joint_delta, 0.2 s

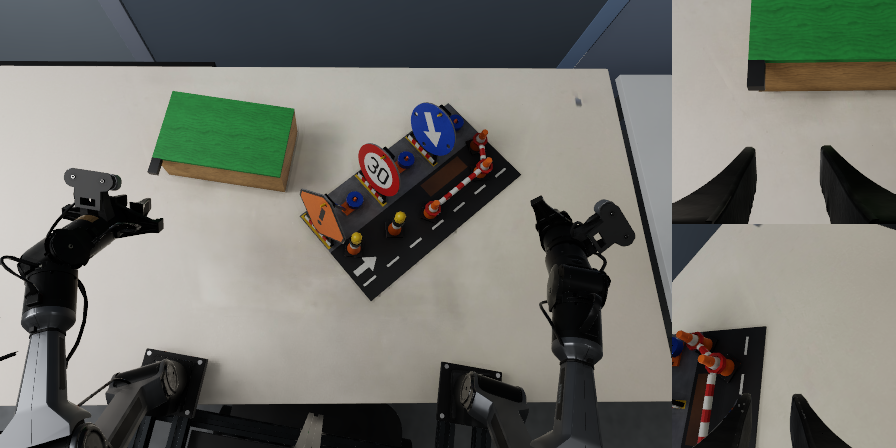R joints -12 65 -44 -13 33 49, 309 -415 205, 69 -26 -68, -65 -63 -42, 21. L joints 25 69 -47 -25 39 41, 309 349 204, 65 -8 -75, -12 -99 0, 38. Camera 43 -14 970, 30 0 -95, 4 -100 1

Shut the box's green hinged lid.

done
